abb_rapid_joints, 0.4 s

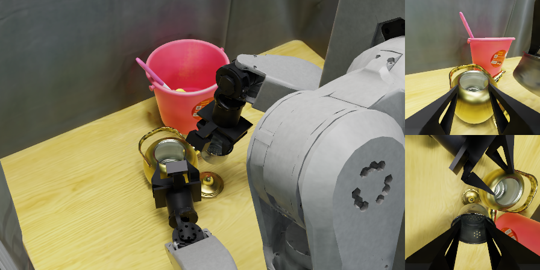R joints -16 -18 49 107 67 -35 94, 410 49 146, 8 15 -99, 95 29 12, 45. L joints -26 9 -6 -98 4 -16 13, 452 143 97, 93 -37 -5, -37 -93 0, 59. Camera -176 465 1014, 55 -35 -76, -54 -84 0
T_ROB_R: MoveAbsJ [-15.9,-18.3,49.2,106.9,66.8,-35.2,93.8], vmax, fine, tool0;
T_ROB_R: g_MoveTo 44.5;
T_ROB_L: MoveAbsJ [-26.1,9.0,-6.3,-97.7,4.4,-16.5,13.0], vmax, fine, tool0;
T_ROB_L: g_MoveTo 58.6;

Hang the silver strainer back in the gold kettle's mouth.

T_ROB_R: MoveAbsJ [-22.6,-13.0,48.4,98.9,60.8,-34.9,92.8], vmax, fine, tool0;
T_ROB_R: g_MoveTo 64.8;
T_ROB_L: g_MoveTo 59.9;
